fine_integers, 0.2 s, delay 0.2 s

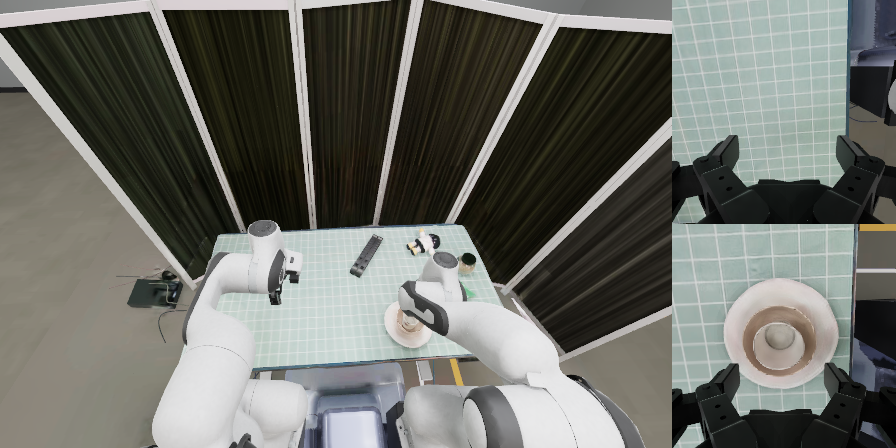R 345 -254 181, 1 0 -100, -100 -4 -1, 74. L 333 247 314, 0 1 -100, -100 0 0, 85. Camera -99 55 1153, 66 1 -75, 3 -100 1
34480,-25393,18059,-22606,21751,-107,7397,33297,24703,31393,-22159,22110,87,8500

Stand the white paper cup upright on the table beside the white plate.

34664,-25621,15834,-22629,21757,-150,7400,33297,24703,31393,-22159,22110,87,8500
